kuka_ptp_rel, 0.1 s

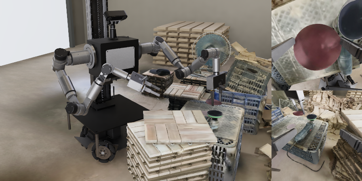R joints 146 -88 -119 -108 39 85 8, 520 18 631, 59 68 -43, 76 -66 0, 91. L joints -146 -88 104 -72 -13 119 -24, 646 397 517, 13 1 -99, 17 -99 1, 90. Torso joints 155. Base. Camera 1594 -917 1153, -76 55 -34, 59 81 0

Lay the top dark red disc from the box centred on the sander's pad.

R: GRIP(92.0)
L: PTP_REL {A1 -1.12, A2 -0.60, A3 1.27, A4 2.43, A5 -0.97, A6 -1.90, A7 2.78}
L: GRIP(78.3)
